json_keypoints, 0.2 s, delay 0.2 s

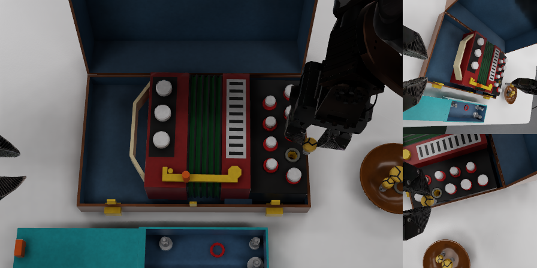R 439 -129 114, 0 1 -100, -22 -98 -1, 18. L 380 248 155, 23 -70 -68, -95 -32 1, 29. Camera 159 0 861, 36 2 -93, 3 -100 -1
{"right": {"points": [438.0, -130.5, 233.7, 442.7, -110.7, 113.9, 434.3, -147.8, 113.5]}, "left": {"points": [352.0, 331.5, 236.4, 356.6, 240.2, 155.0, 403.1, 256.0, 154.7]}}

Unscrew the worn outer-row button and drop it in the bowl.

{"right": {"points": [426.2, -179.3, 230.8, 432.2, -168.0, 110.8, 421.5, -190.7, 110.8]}, "left": {"points": [351.8, 331.4, 236.3, 356.3, 240.0, 154.8, 403.3, 256.0, 154.6]}}
